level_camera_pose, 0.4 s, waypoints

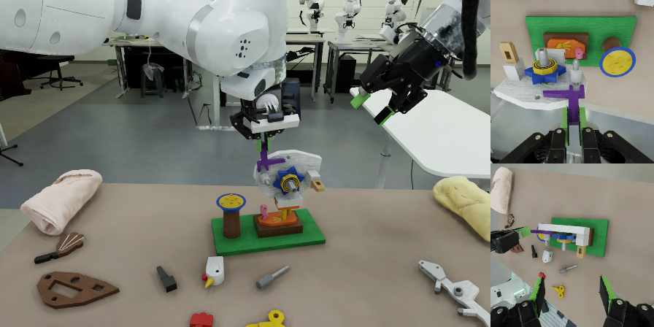R 250 222 674, -59 80 13, 80 54 27, 71. L 40 299 682, 6 96 29, -98 12 -18, 14. Camera 541, 0 45 89, 100 0 0
R563556419441580513580554527071 L510575420506596529402512482014

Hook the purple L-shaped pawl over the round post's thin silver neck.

R563556418441580513580554527070 L510579421507596528402512482000
